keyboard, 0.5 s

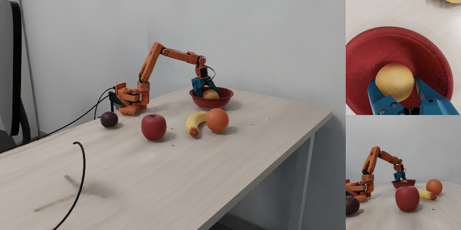R 127 414 1287, 12 99 0, -94 11 -34, 59. Camera 443, 0 35 94, 100 0 0

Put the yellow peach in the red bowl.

> r1 z17
